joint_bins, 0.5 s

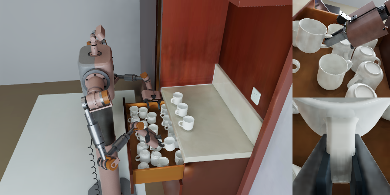R joints 104 -68 -132 -105 -6 68 49, 414 -241 105, 70 1 -71, 0 -100 -1, 9. L joints -96 -81 125 -103 -76 58 53, 394 10 263, 2 -97 -23, -97 -7 21, 78. Camera 111 -1554 1440, 12 82 -56, 99 -14 0

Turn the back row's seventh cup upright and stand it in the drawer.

153 120 132 160 163 134 109 0 128 128 128 128 128 128 128 255
